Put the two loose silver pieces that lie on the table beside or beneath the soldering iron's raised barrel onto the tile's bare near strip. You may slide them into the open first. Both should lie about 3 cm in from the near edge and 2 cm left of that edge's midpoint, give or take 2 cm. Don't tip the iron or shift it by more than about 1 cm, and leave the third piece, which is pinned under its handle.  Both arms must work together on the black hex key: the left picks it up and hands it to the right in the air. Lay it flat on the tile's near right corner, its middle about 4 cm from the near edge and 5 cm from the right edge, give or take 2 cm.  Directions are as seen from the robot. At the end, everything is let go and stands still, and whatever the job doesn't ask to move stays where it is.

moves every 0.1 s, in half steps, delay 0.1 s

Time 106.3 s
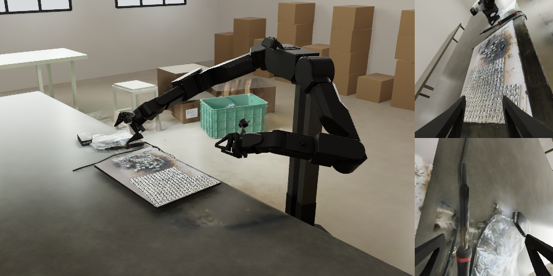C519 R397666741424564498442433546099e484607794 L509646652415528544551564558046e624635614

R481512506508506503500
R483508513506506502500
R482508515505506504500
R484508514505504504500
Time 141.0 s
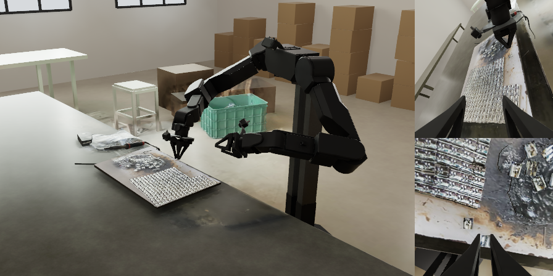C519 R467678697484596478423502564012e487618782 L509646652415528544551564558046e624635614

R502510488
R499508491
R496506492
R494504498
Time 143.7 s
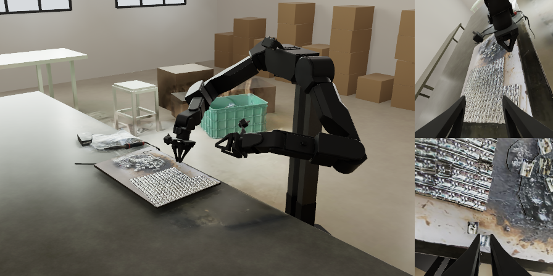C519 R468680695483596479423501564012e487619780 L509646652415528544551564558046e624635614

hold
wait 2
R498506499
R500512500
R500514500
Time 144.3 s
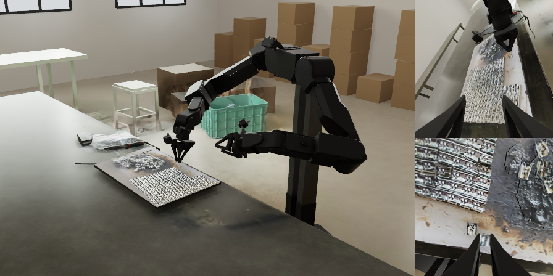C519 R467680695483596479424500565012e487619779 L509646652415528544551564558046e624635614

R504518501
R506522502
R507524505
R509528505
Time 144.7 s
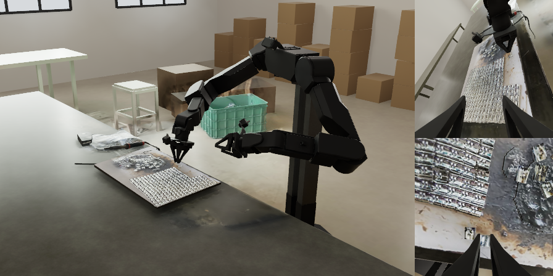C519 R466681695481596478424500564012e487619779 L509646652415528544551564558046e624635614

R511524504
R511520504
R509514503
R509514505
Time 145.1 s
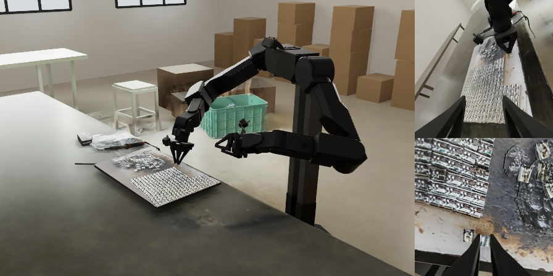C519 R466682695482596479424500564012e488620779 L509646652415528544551564558046e624635614

R509514503
R511514504
R509514503
R511514504
R511514504
R511514504
R511514504
R511516504
R508512503
R506508502
R506508502
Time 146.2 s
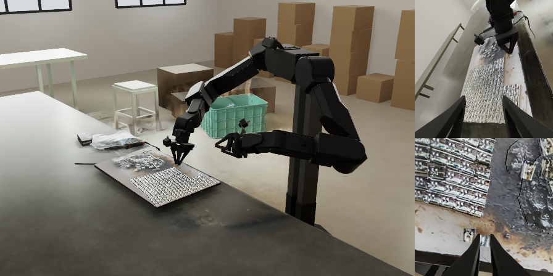C519 R467683695482596479424500564012e488620779 L509646652415528544551564558046e624635614

R506508502
R506508502
R506508502
R506508502
R506508502
R505508504501500498514
R505508504501500498505
R504506501
R504506501
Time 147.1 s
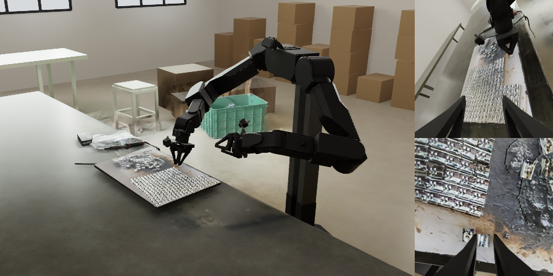C519 R467683695482596479423500564017e488620779 L509646652415528544551564558046e624635614

R503506503
R503506503
R503506503
R503484503
R503462503
R503430516
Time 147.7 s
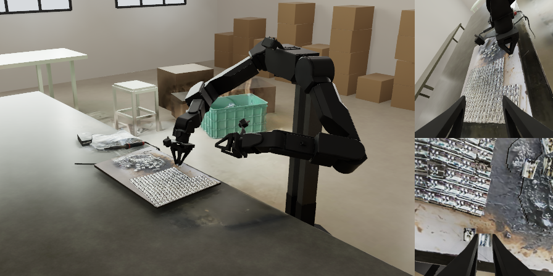C519 R468683696484597481424500565017e487619780 L509646652415528544551564558046e624635614

R499400525
R489392554494500504500
R494402570494500504500
R504416576494500504500
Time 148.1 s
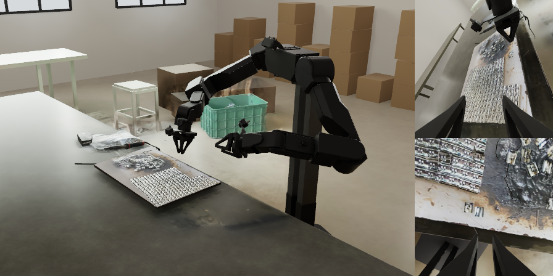C519 R470669705485597482424500565017e486614789 L509646652415528544551564558046e624635614

R507418569494498504500
R506426549494496504500e495438562
R498436535494498504500e492438546
R494456521497498508500
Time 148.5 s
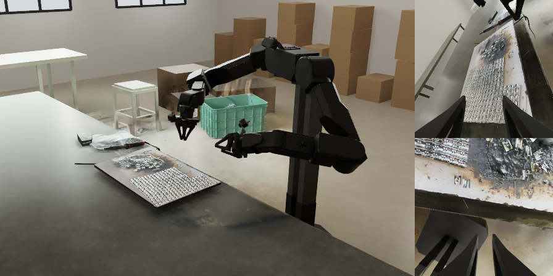C519 R471659717484597480424501565017e486608801 L509646652415528544551564558046e624635614

R499478508
R500486500
R497488501
R497488501
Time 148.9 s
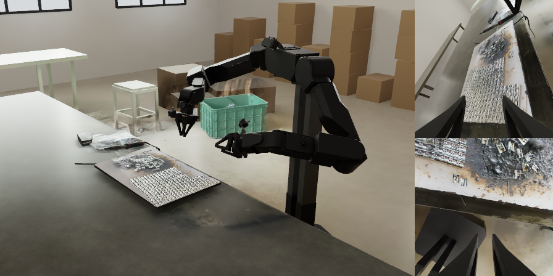C519 R472658717484596479424501565017e485604803 L509646652415528544551564558046e624635614

R497488501
R497486501
R497488501
R497488501
R497488503
R497488503
R497488503
R497488503
R495488502
R496490501
R496492501
R498494499
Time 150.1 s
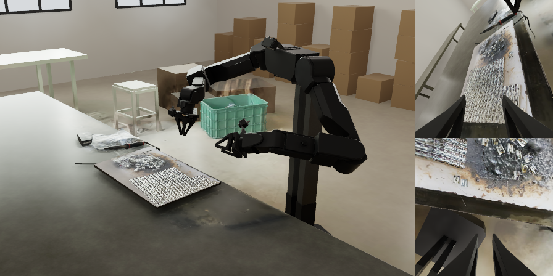C519 R471657718483596479424501565017e485604803 L509646652415528544551564558046e624635614

R497494501
R497494501
R497494501
R497494501
R498494499
R498496499
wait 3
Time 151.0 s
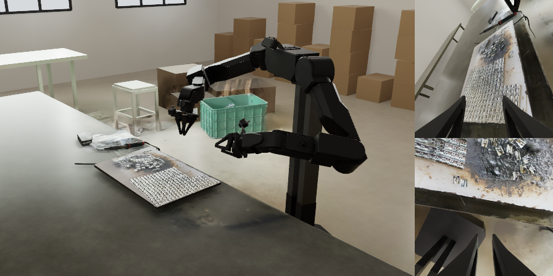C519 R471657718483596479424501565017e485604803 L509646652415528544551564558046e624635614

hold
hold
hold
hold
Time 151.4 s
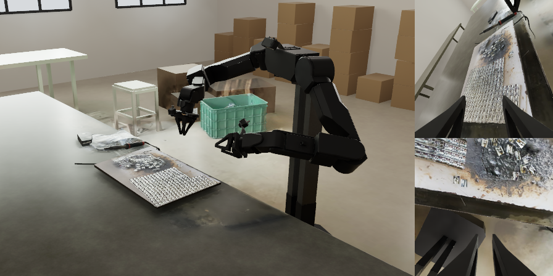C519 R471657718483596479424501565017e485604803 L509646652415528544551564558046e624635614

hold
hold
hold
hold
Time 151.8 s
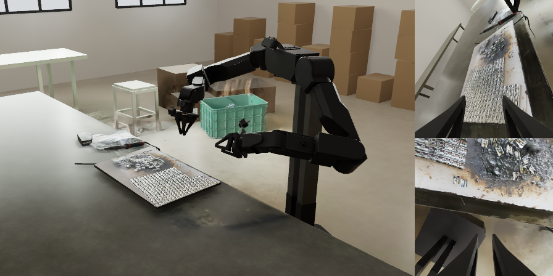C519 R471657718483596479424501565017e485604803 L509646652415528544551564558046e624635614

hold
hold
hold
hold
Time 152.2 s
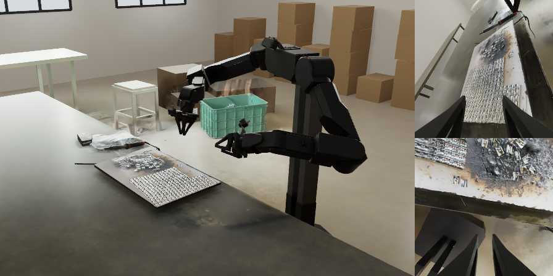C519 R471657718483596479424501565017e485604803 L509646652415528544551564558046e624635614

done
